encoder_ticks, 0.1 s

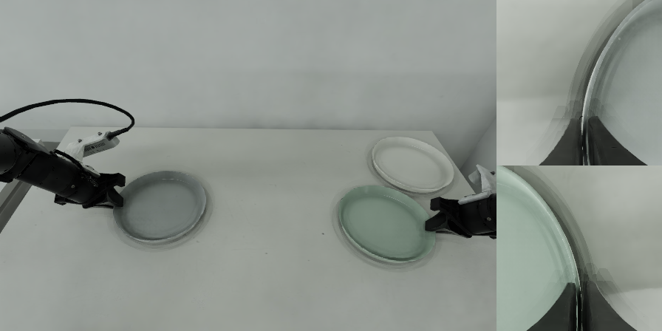R joints -22 107 -51 52 35 -50, 356 -341 25, 38 30 -88, -17 -91 -38, 2. L joints 12 113 -66 -45 40 40, 409 292 28, 32 -36 -88, 1 -93 38, 3. Camera 9 33 523, 72 -2 -70, 0 -100 2
1794,3263,1464,2641,2448,1474,2,2184,3332,1302,1534,2508,2506,3

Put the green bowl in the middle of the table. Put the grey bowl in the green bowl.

1792,3226,1445,2588,2483,1537,0,2186,3282,1262,1596,2578,2420,0
